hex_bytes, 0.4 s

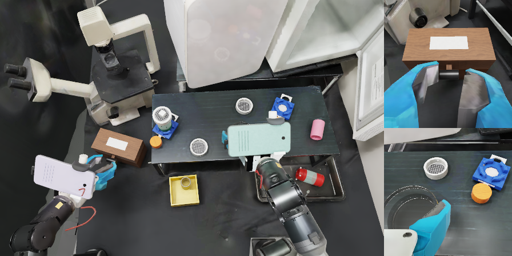R 152 716 286, -6 64 77, 100 0 7, 98. L -284 786 221, 23 63 75, 95 1 -30, 34. Camera 910, 0 92 40, 100 0 0

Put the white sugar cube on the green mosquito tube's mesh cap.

77A7FB86C7FE7F98093D58017F27F5806803813B7D
